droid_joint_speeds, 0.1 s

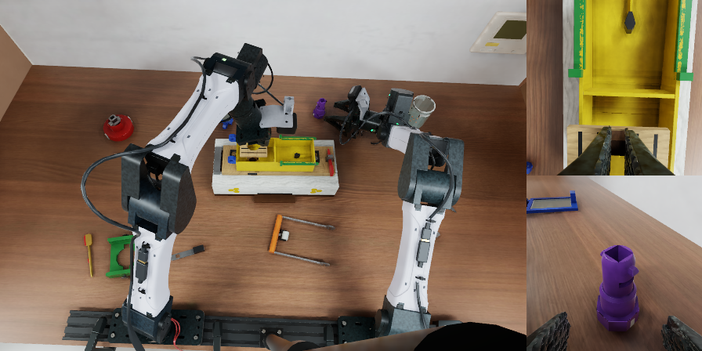R joints -7 150 102 11 -66 -34, 586 -171 41, 45 86 -25, 89 -46 0, 56. L joints -22 125 119 -75 18 65, 405 29 157, 2 -35 -94, -100 -4 -1, 7. Camera -32 33 836, 45 0 -89, 3 -100 2

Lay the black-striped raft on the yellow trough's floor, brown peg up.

[0.00, 0.00, 0.00, 0.00, 0.00, 0.00, 0.37, -0.02, -0.02, -0.08, 0.07, 0.00, -0.02, 1.00]
